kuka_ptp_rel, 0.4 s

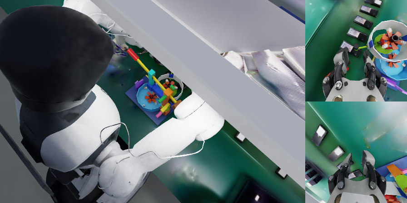R joints 37 -80 -76 -84 -150 10 -56, 428 -309 122, -12 -39 -91, -79 60 -15, 30. L joints -22 -81 74 -73 -20 -26 27, 539 54 135, 31 -73 -61, -91 -41 3, 41. Camera 54 -318 1131, 24 25 -94, 71 -70 0

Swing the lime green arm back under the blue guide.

R: PTP_REL {A1 1.84, A2 2.98, A3 -1.96, A4 -2.25, A5 -0.57, A6 -0.61, A7 1.48}
R: GRIP(30.3)
L: PTP_REL {A1 0.00, A2 0.06, A3 0.00, A4 0.00, A5 0.00, A6 0.02, A7 0.00}
L: GRIP(41.5)
